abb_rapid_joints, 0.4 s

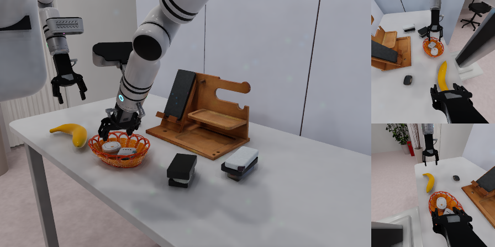R joints 48 78 -175 -104 13 12 48, 242 -24 84, 16 62 -77, 97 -26 0, 57. L joints -21 -81 99 80 99 90 -92, 272 246 118, -7 -42 -91, -99 17 0, 61. Camera -152 -612 371, 69 63 -35, 67 -74 0
T_ROB_R: MoveAbsJ [48.4,77.5,-175.2,-104.2,12.9,12.0,48.0], vmax, fine, tool0;
T_ROB_R: g_MoveTo 56.9;
T_ROB_L: MoveAbsJ [-20.7,-80.5,99.0,79.6,99.1,90.1,-92.1], vmax, fine, tool0;
T_ROB_L: g_MoveTo 61.2;

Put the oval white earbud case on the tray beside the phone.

T_ROB_R: MoveAbsJ [48.5,80.2,-175.2,-101.6,12.8,12.3,47.9], vmax, fine, tool0;
T_ROB_R: g_MoveTo 56.5;
T_ROB_L: g_MoveTo 61.9;
